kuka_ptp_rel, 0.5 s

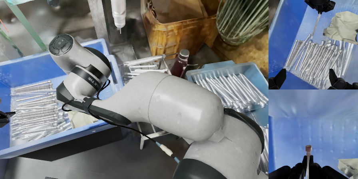R joints 27 37 31 -84 -29 123 129, 490 258 43, 18 5 -98, -88 -43 -18, 9. L joints 8 -69 15 -157 8 112 60, 289 426 245, 40 0 -91, -65 -70 -29, 89. Camera 151 1 745, 44 6 -90, 15 -99 0

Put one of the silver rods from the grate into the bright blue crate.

R: PTP_REL {A1 0.41, A2 0.15, A3 -0.15, A4 0.74, A5 -0.12, A6 -1.09, A7 0.02}
R: GRIP(33.0)
L: GRIP(88.4)
